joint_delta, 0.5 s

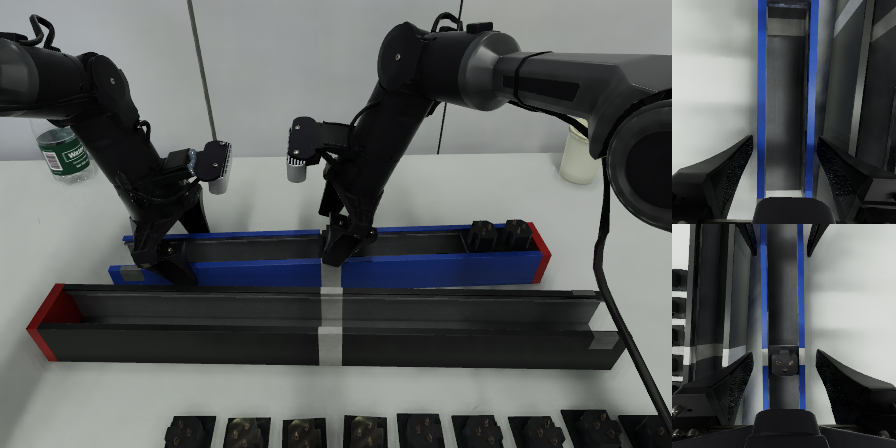R joints 27 136 -116 21 67 -72, 422 -2 73, -1 37 -93, 100 4 0, 81. L joints -11 124 -91 -18 60 87, 414 168 44, -2 -28 -96, -100 -2 2, 81. Camera 8 -5 435, 76 -1 -65, -1 -100 0

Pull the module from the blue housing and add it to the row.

R435445598487493432501 L474481451497548457501
